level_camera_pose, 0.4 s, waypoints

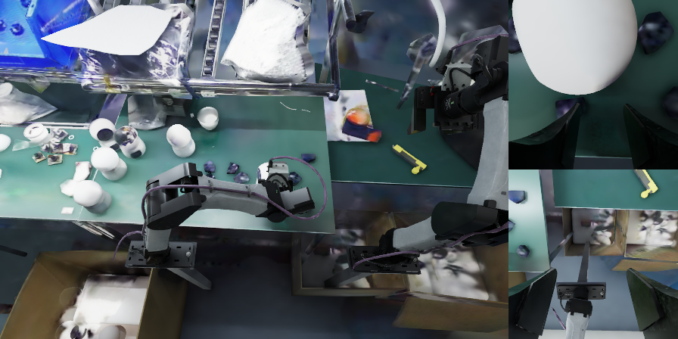R 439 561 426, 1 88 47, 100 0 -2, 87. L 56 836 352, 4 72 69, 100 -2 -3, 53. Camera 886, -1 87 49, 100 1 0
R610640357501588547600500498087 L514709338504572569600498497053

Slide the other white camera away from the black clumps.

L511709339489564576599502514054
